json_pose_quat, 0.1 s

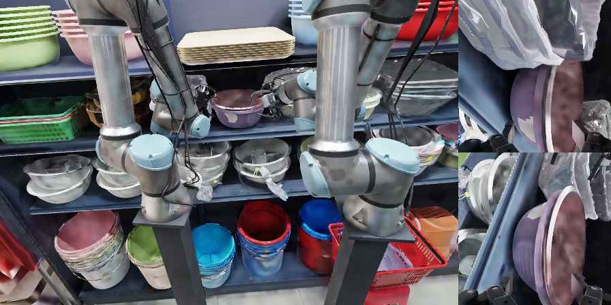R 472 10 143, 68 50 -53, 43 32 85, 72. L 461 218 144, 73 -42 -53, 46 -27 85, 72. Camera -559 -4 559, 83 14 -53, 13 -99 -6
{"right": {"position": [0.472, 0.010, 0.143], "rotation": [0.220, 0.396, 0.781, 0.430], "gripper": 0.072}, "left": {"position": [0.461, 0.218, 0.144], "rotation": [0.418, 0.759, 0.437, 0.242], "gripper": 0.072}}

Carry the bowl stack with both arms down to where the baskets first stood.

{"done": true}
